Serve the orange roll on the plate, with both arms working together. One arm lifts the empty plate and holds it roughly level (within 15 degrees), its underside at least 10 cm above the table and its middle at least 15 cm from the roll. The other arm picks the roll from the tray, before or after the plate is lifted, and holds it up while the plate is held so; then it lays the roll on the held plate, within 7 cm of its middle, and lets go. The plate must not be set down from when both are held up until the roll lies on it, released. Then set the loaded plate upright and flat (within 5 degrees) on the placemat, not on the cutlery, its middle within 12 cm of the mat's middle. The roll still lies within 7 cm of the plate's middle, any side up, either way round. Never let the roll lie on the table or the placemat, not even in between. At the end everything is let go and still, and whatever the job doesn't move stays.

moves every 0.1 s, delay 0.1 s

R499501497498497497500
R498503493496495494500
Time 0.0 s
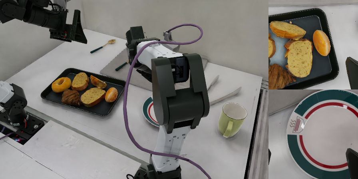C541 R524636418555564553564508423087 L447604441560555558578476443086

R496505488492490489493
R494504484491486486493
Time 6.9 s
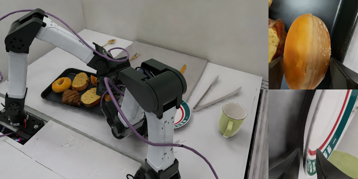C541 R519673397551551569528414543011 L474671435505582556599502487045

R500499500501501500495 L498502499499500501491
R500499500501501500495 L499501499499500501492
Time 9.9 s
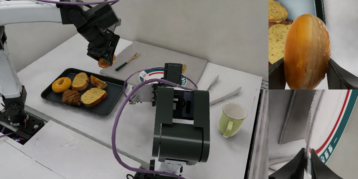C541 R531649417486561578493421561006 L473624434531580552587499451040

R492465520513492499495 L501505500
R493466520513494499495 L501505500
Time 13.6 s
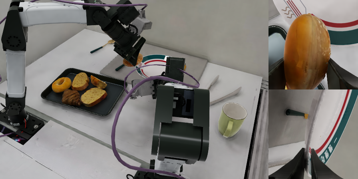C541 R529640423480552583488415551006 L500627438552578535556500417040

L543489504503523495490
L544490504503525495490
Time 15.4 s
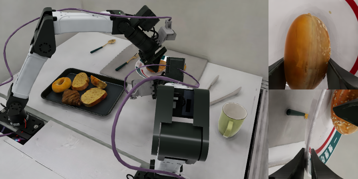C541 R529640423480552583488415551006 L523637441565574516524500403042

L502502500500501499527
L501503500
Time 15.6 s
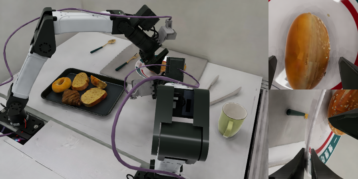C541 R529640423480552583489415551006 L524636441567573516523500403071

L500503499
L499503499
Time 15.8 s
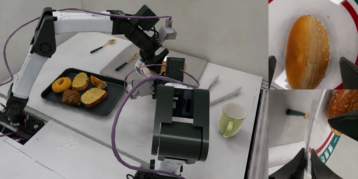C541 R529640423480552583489415551006 L524636441567572515522500403072

L499503499
L494493498
L489481497
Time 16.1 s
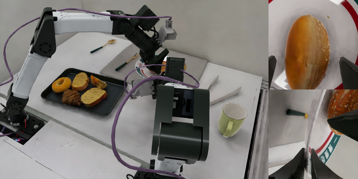C541 R529640423480552583489415551006 L524637441567572515522500403072

L483468496
L477455494
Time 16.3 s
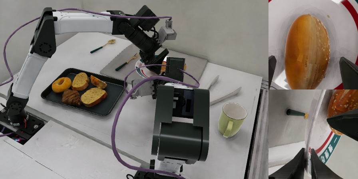C541 R529640423480552583489415551006 L524637441566573515522500403072

L478448495
L470439493501500496500
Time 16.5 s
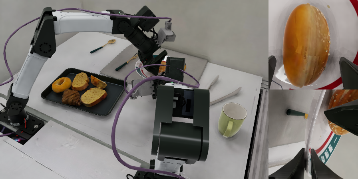C541 R529640423480552583489415551006 L521637440563576514522500403072

L462437490502500495500
L460442489502500495500
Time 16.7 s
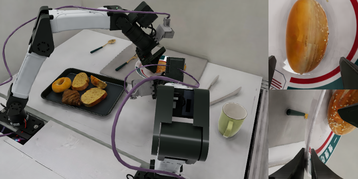C541 R529640423480552583489415551006 L519632440564576514522500403072

L454454486501500497500
L452468485
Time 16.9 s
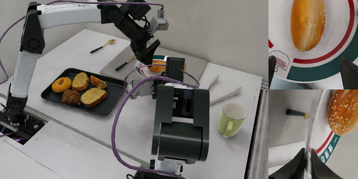C541 R529640423480552583489415551006 L514624438566574515522500403072

L449480485
L449480485
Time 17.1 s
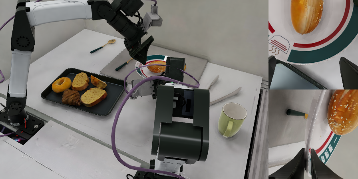C541 R529640423480552583489415551006 L507622436566574515522500402072

L450475485
L452473485501500497500
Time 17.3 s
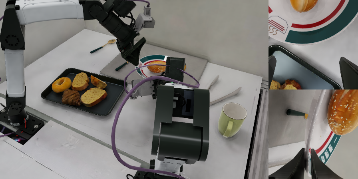C541 R529640423480552583489415551006 L500621434565575515522500403072

R499500508 L450473485
R497499515501501500495 L450476485
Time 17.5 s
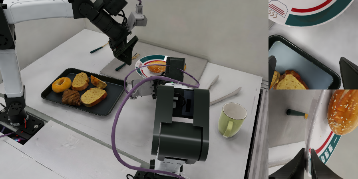C541 R529640423480552583489415551006 L494618432566574515522500403072

R497500521 L450480485
R496500532500502500495 L449483485
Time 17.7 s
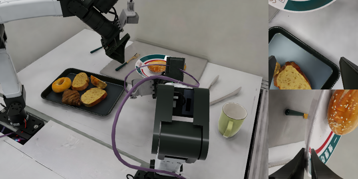C541 R529640424481552583489414551006 L487615430567573515522500403072

R493499539500502499495 L448484484
R493497542501503499495 L449485484
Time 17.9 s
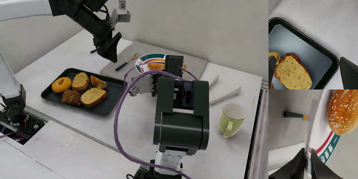C541 R528641428481552583489415551006 L481613428567572515522500403072

R493497545501503499495 L453487485
R494498546501504500495 L457489487
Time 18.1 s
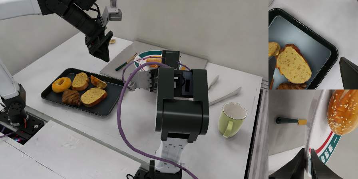C541 R527641434482552583489415551006 L475611426568572516522500403072

R495499541501504500495 L465494490
R493500541501504500495 L475497493
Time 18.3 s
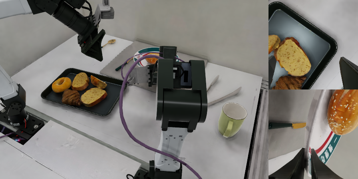C541 R527640441483552583490415551006 L470609425568571516522500402072

R492500542500504499495 L484499495
R493500539500503499495 L489500496
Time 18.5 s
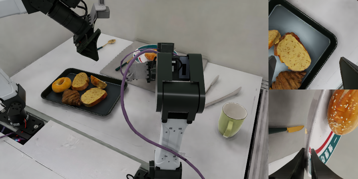C541 R526640446484552584491415551006 L467609424568572516522500403072

R493501538500503499495 L490500497
R494504531499503499495 L491499497
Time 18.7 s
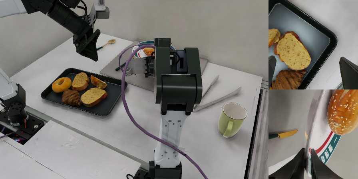C541 R525639453485551585491414550006 L467609424568572516522500403072

R494505529498503500495 L491499497
R493506526498503500495 L492499497
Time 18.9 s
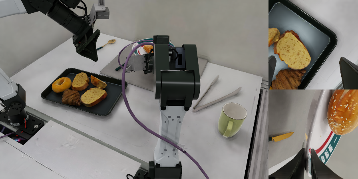C541 R524639458486550585491414550006 L466609424567573515522500403072

R494507517497502500495 L494498498
R495509513497502499495 L496498499
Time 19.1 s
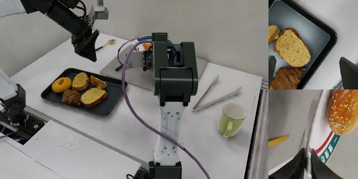C541 R524638462486549586492413549006 L465609424567573515522500403072

R495510511496502499495
R495510512496502499495
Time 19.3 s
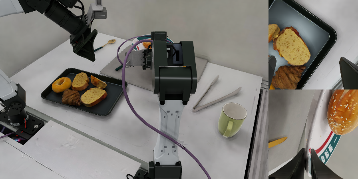C541 R524638463486549586492413549006 L464608423567573515522500402072

R495510512496501499495
R495510511497501499495
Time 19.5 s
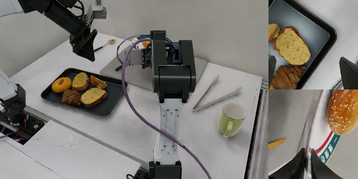C541 R523638465487550586493413549006 L464608423567573515522500402072

R495510510497501499495
R495510509497501499495
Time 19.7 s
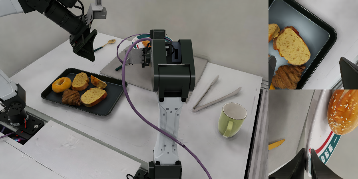C541 R523638467487550586493413549006 L464608423567573515522500403072

R494509507497501499495
R495509504497501500495
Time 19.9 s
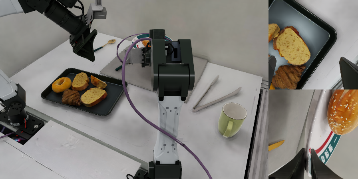C541 R523639468487550586493413549005 L464608423567573515522500403072

R495509502497501500495
R496509502497501500495
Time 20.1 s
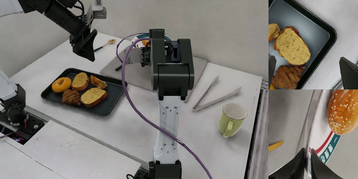C541 R523639468487550586493413549006 L464609423567573515522500403072

R496509502497500499495
R496509502497500499495
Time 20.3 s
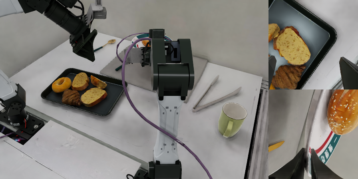C541 R523639468488550586493413549005 L464609423567573515522500403072

R496508501497500499495
R497506500
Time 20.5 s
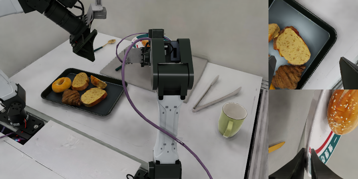C541 R522640469488551585493414550006 L464609423567573515522500403072

R499503500
hold
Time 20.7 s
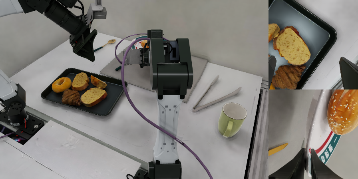C541 R522641469488552584493415552006 L464609423567573515522500403072

R501498501
hold
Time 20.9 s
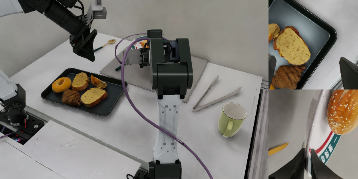C541 R522641469488552584492415552005 L464609423567573515522500403072

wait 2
R501512500
R501525500
R501540499
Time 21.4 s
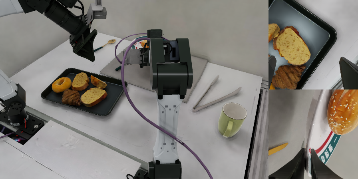C541 R522641469488552584492415552005 L464609423567573515522500403072

R501552497
R501552494
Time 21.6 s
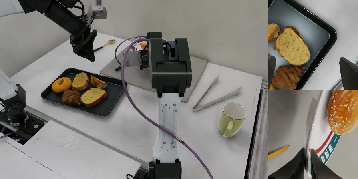C541 R522646470488552585493414551005 L464609423567573515522500403072

R502550495
R502544497
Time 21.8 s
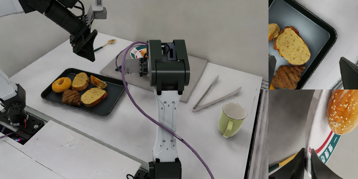C541 R522655469488554583492416554005 L464609423567573515522500403072

R502532498504500500495
R502528497503500500495
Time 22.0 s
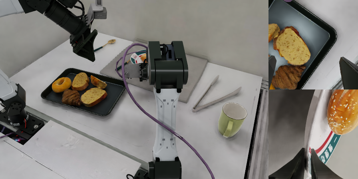C541 R522662469488554583492416554005 L464609423567573515522500403072

R502525495
R503522496
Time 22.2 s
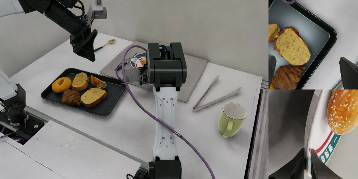C541 R522666469488554583492416553006 L464609424567573515522500403072

R503524495
R503521493
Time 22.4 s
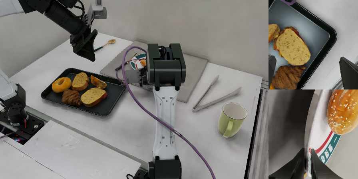C541 R522668470488553584492415552006 L464609424567573515522500403072

R503515492
R503509492
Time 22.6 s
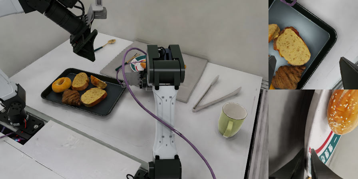C541 R522671470488552584492415552006 L464609424567573515522500403072

R503508492
R503508491
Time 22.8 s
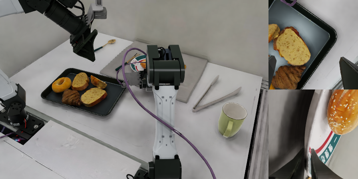C541 R522671470488552585493414551005 L464609424567573515522500403072

R503509491
R503508492499501500521
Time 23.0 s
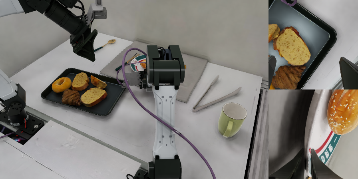C541 R522671470488551585493414551005 L464609424567573515522500403072

R502506494499500500521
R502506495498500500519
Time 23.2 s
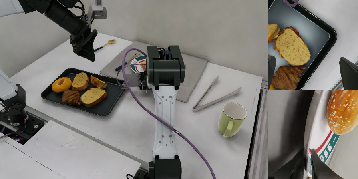C541 R522671469488550586493413549015 L464609424567573515522500403072

R502509494496500500500
R501510494495500500500
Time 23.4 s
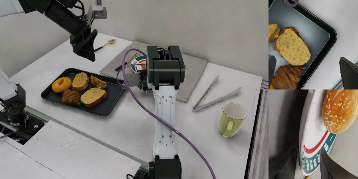C541 R522670470488549587493413548025 L464609424567573515522500403072

R500509495496500500500
R500509495496500500500
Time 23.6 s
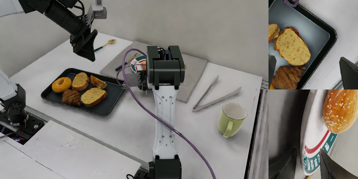C541 R522671469488549586493413548025 L464609424567573515522500403072

R501503488496500500500
R502497481
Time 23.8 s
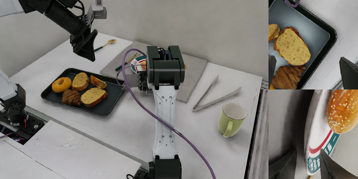C541 R522672469488550586492414550025 L464609424567573515522500403072

R503490474
R505486470
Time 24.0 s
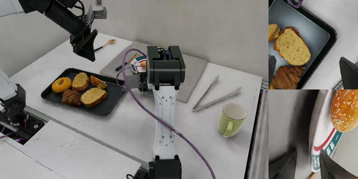C541 R522672466488551585492414551025 L464609424567573515522500403072

R506476468500500500506
R507467468501500501506
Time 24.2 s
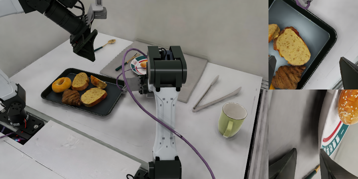C541 R522672460488554584492416553026 L464609424567573515522500403072

R506454465503500501516
R505445463504499501512
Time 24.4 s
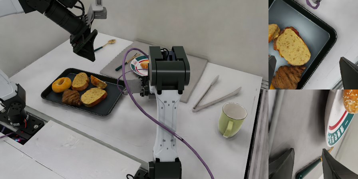C541 R524669454489555583492416554032 L464609424567573515522500403072

R504450466504499501515
R503460470502498500507
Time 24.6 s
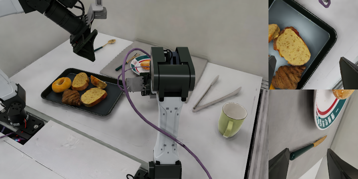C541 R525660448490553584493415552043 L464609424567573515522500403072

R501480482500498500505
R499496490497498500500
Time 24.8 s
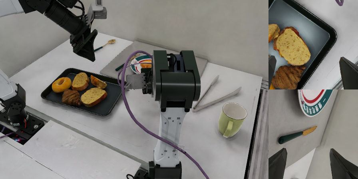C541 R526652444490550586493413549049 L464609424567573515522500403072

R498503495497498501500
R498503498
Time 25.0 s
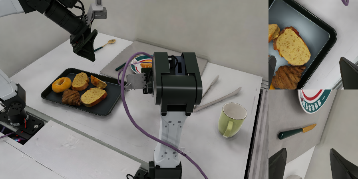C541 R526652443490551585493414551049 L464609424567573515522500403072

R498500500
R498498500
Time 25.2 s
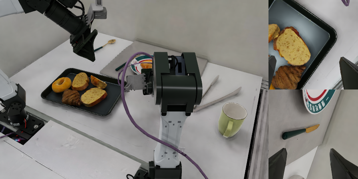C541 R526653442489552585493415552049 L464609424567573515522500403072

R499498500
R499497501
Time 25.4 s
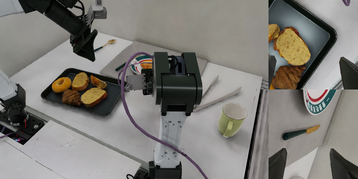C541 R525653442489553584493415552049 L464609424567573515522500403072

R499497501
R499497501
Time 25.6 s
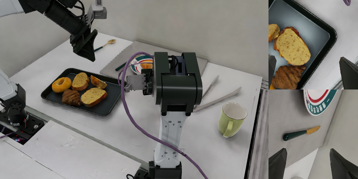C541 R525653442488553584493415552049 L464609424567573515522500403072

R500497501
R500497501
